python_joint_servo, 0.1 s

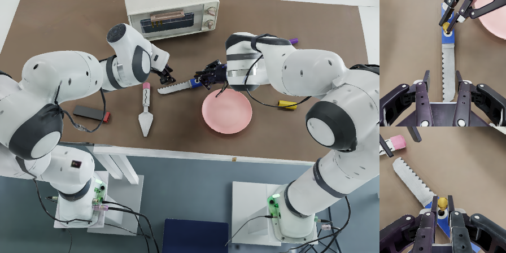R joints 33 5 5 -137 113 156 -136, 440 -11 53, 27 74 -62, 94 -35 0, 15. L joints -10 -10 -31 -146 -49 154 75, 414 96 80, 16 -42 -89, -94 -34 -1, 43. Camera -223 -1 1111, 38 1 -92, 7 -100 2
right.servo_j([0.573, 0.088, 0.094, -2.384, 1.976, 2.723, -2.376])
right.gripper.move(0.015)
left.servo_j([-0.166, -0.182, -0.542, -2.552, -0.858, 2.696, 1.311])
left.gripper.move(0.043)

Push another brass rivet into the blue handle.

right.servo_j([0.573, 0.082, 0.094, -2.394, 1.974, 2.720, -2.374])
right.gripper.move(0.000)
left.gripper.move(0.044)
